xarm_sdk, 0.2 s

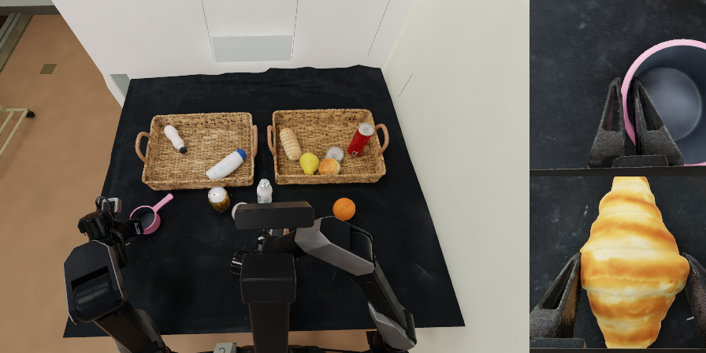R 253 -39 38, 68 -23 -70, -29 -96 3, 75. L 344 424 49, 70 5 -71, 8 -100 1, 10. Camera 50 9 884, 45 -2 -89, -5 -100 -1
right.set_servo_cartesian([253.2, -39.4, 37.9, 177.6, -45.8, -15.2])
right.set_gripper_position(676)
left.set_servo_cartesian([343.7, 423.9, 48.8, 179.0, -44.8, 5.4])
left.set_gripper_position(95)

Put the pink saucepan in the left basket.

right.set_servo_cartesian([275.4, -47.5, 73.6, 179.1, -47.4, -17.3])
right.set_gripper_position(665)
left.set_servo_cartesian([337.3, 408.5, 83.2, 180.1, -45.9, 5.1])
left.set_gripper_position(0)
